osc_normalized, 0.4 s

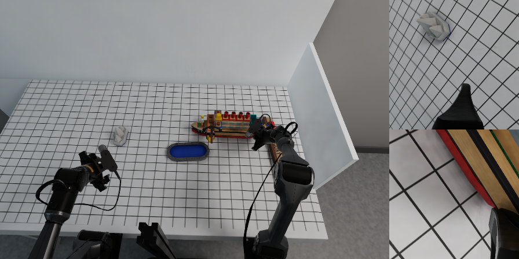R 477 -318 41, 45 24 -86, 77 -59 24, 0. L 229 299 201, 53 1 -85, -72 -53 -45, 62. Camera -101 -35 988, 54 0 -84, 3 -100 2

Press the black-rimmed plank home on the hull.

[0.026, -0.012, 0.002, 0.003, -0.003, 0.051, 1.00, 0.000, 0.000, 0.000, 0.000, 0.000, 0.000, -0.24]
